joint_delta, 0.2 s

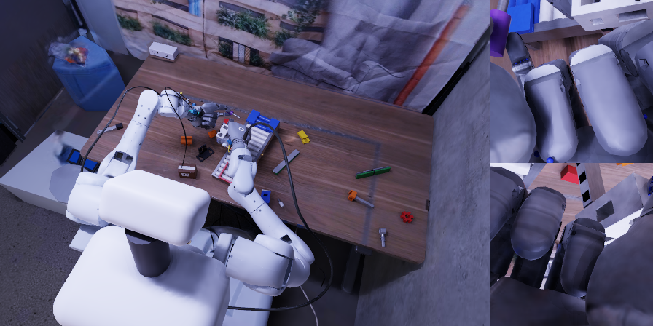R joints -39 -22 -53 -116 -48 -44 22, 541 106 132, 21 47 -85, -97 18 -14, 59, tips -56 -130 242, -55 -205 242, -19 -135 144, 4 -133 146, 21 -137 140. L joints 28 22 6 -86 -97 73 54, 633 121 165, 28 -95 -10, 1 11 -99, 11, tips -76 156 213, -77 177 215, -35 142 114, -14 142 110, 7 145 107. Camera -170 -242 1221, 48 18 -86, 34 -94 0

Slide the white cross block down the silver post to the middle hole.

R498501502504506504496456i500500500m500500500 L500500500500500500500489t500500500i500500500m500500500
